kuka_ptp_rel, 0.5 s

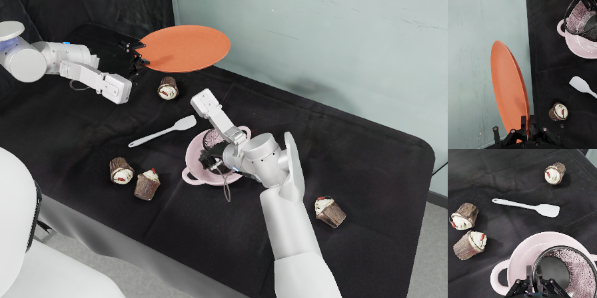R joints 39 26 -43 -92 10 51 44, 466 26 124, 25 64 -72, 93 -36 1, 6. L joints -74 71 78 -116 -4 23 -27, 517 209 279, 74 -38 -55, -59 1 -81, 5. Camera 73 -227 871, 47 25 -84, 47 -88 0

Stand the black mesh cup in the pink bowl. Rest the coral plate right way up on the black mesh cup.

R: GRIP(0.0)
L: PTP_REL {A1 6.58, A2 -2.42, A3 5.92, A4 -4.01, A5 14.28, A6 12.07, A7 14.46}
L: GRIP(0.0)
